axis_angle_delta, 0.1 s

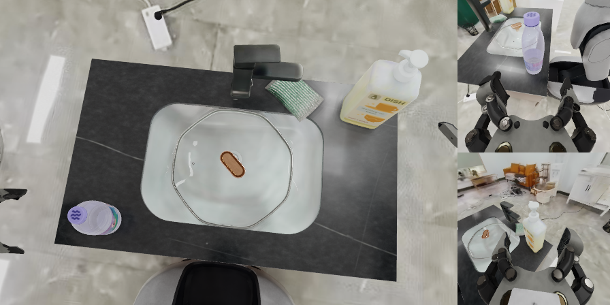R 484 -380 307, 76 63 -16, 64 -77 0, 102. L 211 407 143, 17 -92 -34, -98 -17 -1, 106. Camera 231 -4 900, 21 2 -98, 11 -99 0

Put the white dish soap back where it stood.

right position: -0.4 -0.2 0.0; rotation: -0.79 0.58 0.20 0.5; gripper: 10.2
left position: 0.0 0.0 0.0; rotation: 0.96 -0.23 0.17 0.1; gripper: 10.7
